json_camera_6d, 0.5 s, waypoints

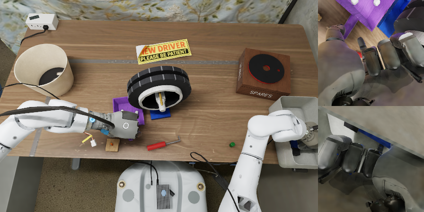R 548 116 831, 2 36 93, -97 -21 10, 18, tips -33 -159 232, -32 -188 233, -9 -152 134, 12 -153 130, 32 -156 123. L -117 100 788, -5 5 100, 99 -14 6, 34, tips -54 147 228, -55 192 229, -23 155 128, -2 156 126, 18 165 120. Camera 823, 0 -41 -91
{"right": {"position": [0.548, 0.116, 0.831], "rotation": [-0.230, 0.910, -0.346, -0.973, -0.208, 0.098], "gripper": 0.018, "thumb": [-0.033, -0.159, 0.232], "index": [-0.032, -0.188, 0.233], "middle": [-0.009, -0.152, 0.134], "ring": [0.012, -0.153, 0.130], "little": [0.032, -0.156, 0.123]}, "left": {"position": [-0.117, 0.100, 0.788], "rotation": [-0.140, -0.989, 0.039, 0.989, -0.138, 0.056], "gripper": 0.034, "thumb": [-0.054, 0.147, 0.228], "index": [-0.055, 0.192, 0.229], "middle": [-0.023, 0.155, 0.128], "ring": [-0.002, 0.156, 0.126], "little": [0.018, 0.165, 0.120]}}

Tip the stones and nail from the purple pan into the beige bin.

{"right": {"position": [0.547, 0.105, 0.805], "rotation": [-0.229, 0.909, -0.349, -0.973, -0.208, 0.097], "gripper": 0.000, "thumb": [-0.033, -0.159, 0.232], "index": [-0.032, -0.188, 0.233], "middle": [-0.009, -0.152, 0.134], "ring": [0.012, -0.153, 0.130], "little": [0.032, -0.156, 0.123]}, "left": {"position": [-0.117, 0.097, 0.805], "rotation": [-0.136, -0.990, 0.037, 0.989, -0.134, 0.056], "gripper": 0.036, "thumb": [-0.054, 0.148, 0.228], "index": [-0.054, 0.192, 0.229], "middle": [-0.023, 0.155, 0.128], "ring": [-0.002, 0.156, 0.126], "little": [0.018, 0.165, 0.120]}}
